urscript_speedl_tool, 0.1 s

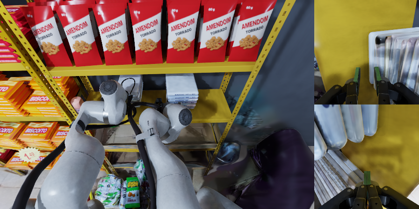R -40 712 604, -40 61 68, -1 74 -67, 0. L -198 701 611, 1 88 47, 1 -47 88, 30. Camera 752, -3 75 66, 100 3 0

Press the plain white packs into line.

speedl(in_tool([0.000, 0.000, 0.000, 0.00, 0.00, 0.00]), a=5) # right
rq_move(255) # right
speedl(in_tool([-0.001, 0.015, -0.053, -0.24, 0.05, 0.02]), a=5) # left
rq_move(171) # left
